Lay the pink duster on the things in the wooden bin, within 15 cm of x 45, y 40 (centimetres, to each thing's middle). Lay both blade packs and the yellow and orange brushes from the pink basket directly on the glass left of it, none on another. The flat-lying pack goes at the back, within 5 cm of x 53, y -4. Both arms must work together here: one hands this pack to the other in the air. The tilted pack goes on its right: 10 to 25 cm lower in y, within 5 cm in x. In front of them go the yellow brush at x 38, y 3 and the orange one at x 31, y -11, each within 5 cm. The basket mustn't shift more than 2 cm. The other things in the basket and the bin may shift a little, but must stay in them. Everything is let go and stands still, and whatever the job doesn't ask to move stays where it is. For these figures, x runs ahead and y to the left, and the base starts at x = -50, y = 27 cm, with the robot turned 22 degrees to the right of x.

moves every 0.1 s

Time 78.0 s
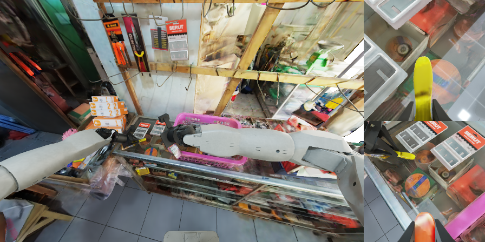C545 R476621342447568551574508567017e611592300 L425665366556575534552500415017e370576253 E500546

R464505494502496497490 L499503500
R463505495502496497490 L499502500e501505497
R460504493502496497490 L500501501501500500520e501504497
R460504492502496497490 L500503498500500499520
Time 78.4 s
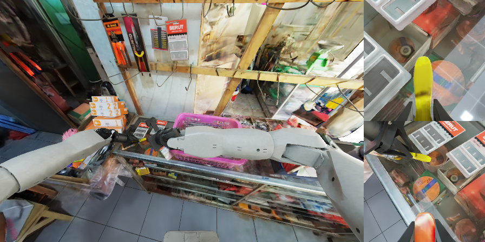C545 R462624340448569550571503570017e599593304 L425666366556575535552501415026e370578252 E500546

R461504493502496497490 L500504496499500500517
R462505494502496497490
R462507496502496496490e462494509 L500498501
R466506496502496497490e466493508
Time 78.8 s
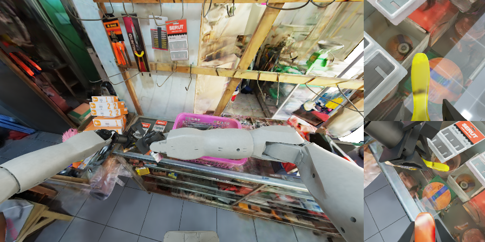C545 R448628338449571549568498574017e585593307 L425667366556575535552501415035e370578252 E500546

R471510504501496496490 L497489499
R475518511499496495490 L495479497
R486513511500498496490 L497482498
R495515513499499497490 L490478500
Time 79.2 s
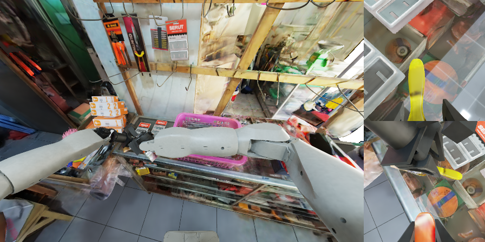C545 R440634341450573546564496576017e576592309 L426662365557575534551500414035e369576251 E500546

R500521519498498496490 L490475496
R502524526498499495490 L492472495
R503524525498499495490 L488472494
R502523524498499496490 L485471492
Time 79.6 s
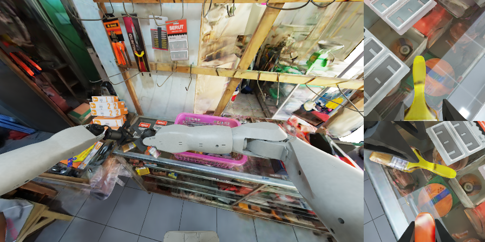C545 R442644350453578541562496578017e573591309 L422652362556575534552500414035e365571246 E500546

R502523524497498496490 L483472490
R503524523497498496490 L478473487
R503524523498499496490e488506497 L475474485
R502522520499499496490e487509495 L475476484
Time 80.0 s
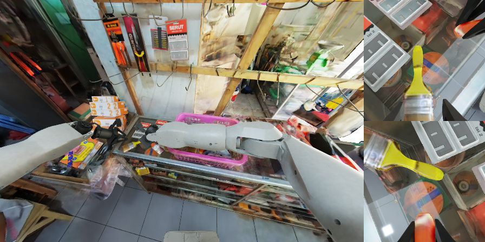C545 R443654360456582537560495580017e570591309 L414642357557575534552500414035e362566238 E500546

R500522512498500497490 L474477484
R500523505 L475476483
R499520504499499499490 L475476483
R499518502 L474476483
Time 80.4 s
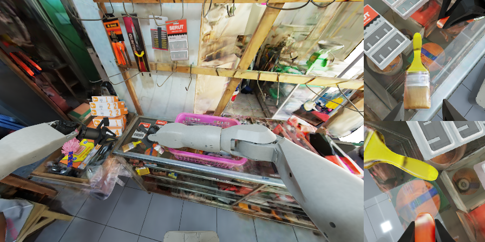C545 R444661363458584535559495581017e567593308 L406635351557575534552500415035e359561230 E500546

R499516502e494513493 L473476482
R498511499e496513493 L482484488
R498510495 L487489493
R499509496 L490490494
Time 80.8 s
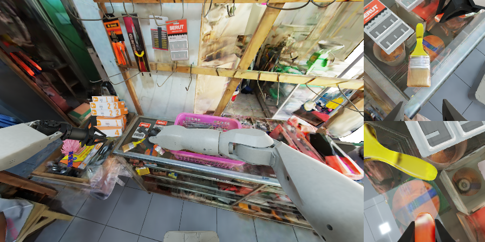C545 R444666364458583536559495581017e565597306 L397628345556575535553500415035e358557223 E500546

R498504497499500499518 L496493496
R499503498499500499518 L498496498
R499502498500500500515 L499498499
hold
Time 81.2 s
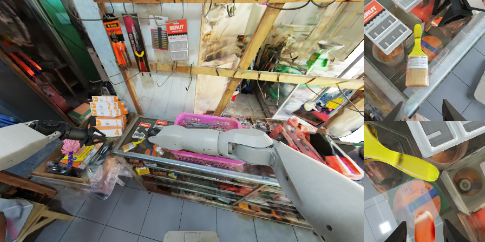C545 R444666364458584536559495581033e565597306 L397627345556575535552500415035e358557222 E500546

R500502498
R500502498
hold
hold
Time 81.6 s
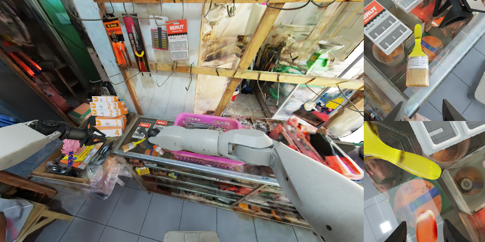C545 R444667363458584535559495581033e565597306 L397627345556575535552500415035e358557222 E500546

hold
R501486499
R503473497
R501463493
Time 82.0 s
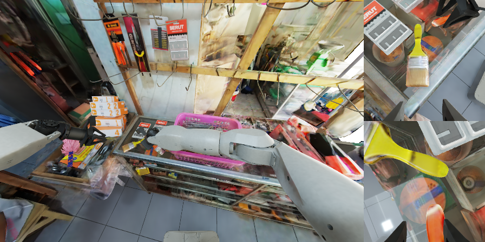C545 R443662360458584535558496581033e566596306 L397627345556575535552500415035e358557222 E500546

R503459496
R503466495
R500471488
R497471482
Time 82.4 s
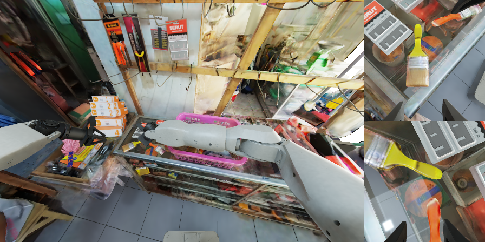C545 R444650358458584536559495580033e570593308 L397627345556575535552500415035e358557222 E500546

R496471481e504481508
R496481488e502477510
R498481495
R498481495
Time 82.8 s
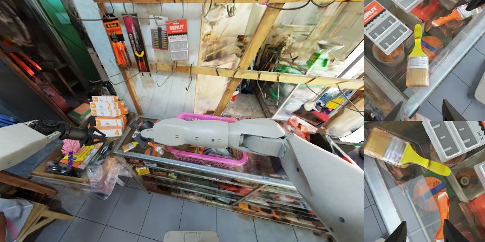C545 R442641352459584536559495581033e571587311 L397627345556575535552500415035e358557222 E500546

R496484489
R496488489e499481507
R497491492e499478508
R498487499
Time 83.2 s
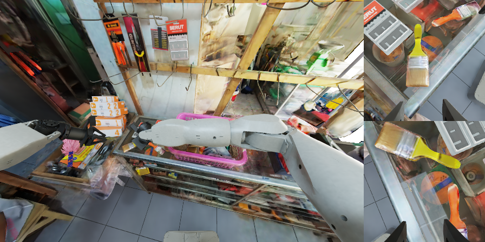C545 R442640348459585534559496581033e571583312 L397627345556575535552500415035e358557222 E500546

R496484501
R497491496
R497493493e498487504
R497492493e498485505
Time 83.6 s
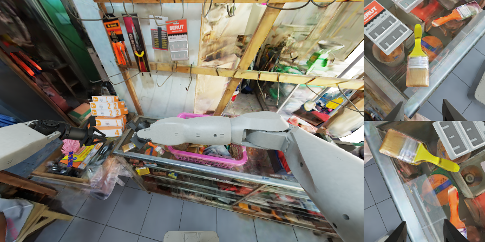C545 R442638346459585534559496581033e571581313 L397627345556575535552500415035e358557222 E500546

R497490498
R497490501
R499496500
R499497500
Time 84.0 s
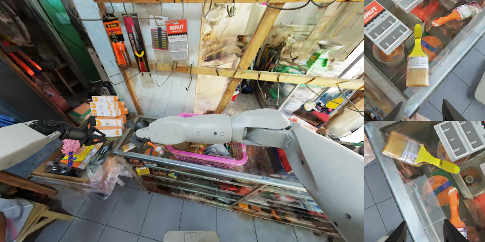C545 R441635346459584535559495581033e571579314 L397627345556575535552500415035e358557222 E500546

R499498500
R499498501
R499498500
R500498500
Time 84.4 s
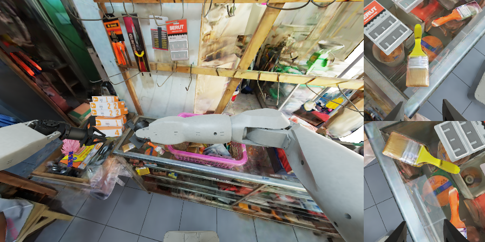C545 R441635346459584535559495581033e571579314 L397627345556575535552500415035e358557222 E500546

R500498500
hold
hold
hold
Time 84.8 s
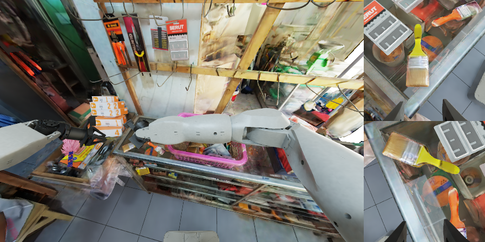C545 R441635346458584535559495581033e571579314 L397627345556575535552500415035e358557222 E500546

hold
hold
hold
hold
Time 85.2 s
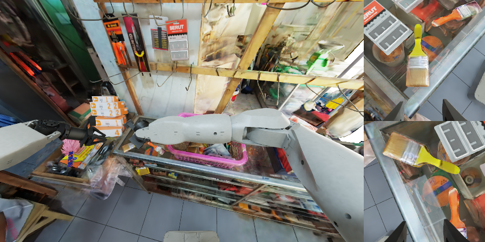C545 R441635346458584535559495581033e570579314 L397627345556575535552500415035e358557222 E500546

done
